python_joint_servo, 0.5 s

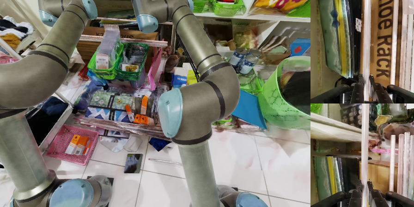R joints 112 -41 31 -117 -108 -67, 851 92 370, 64 -7 -77, -76 8 -64, 11. L joints 94 -52 50 -128 -96 -82, 893 468 373, 64 -7 -77, -76 8 -64, 11. Camera 77 0 750, 51 6 -86, 7 -100 -3
right.servo_j([1.950, -0.724, 0.547, -2.044, -1.881, -1.173])
right.gripper.move(0.011)
left.servo_j([1.634, -0.903, 0.868, -2.236, -1.681, -1.429])
left.gripper.move(0.011)

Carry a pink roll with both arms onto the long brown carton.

right.servo_j([1.937, -0.681, 0.516, -1.989, -1.845, -1.164])
right.gripper.move(0.001)
left.servo_j([1.629, -0.859, 0.840, -2.182, -1.669, -1.423])
left.gripper.move(0.002)
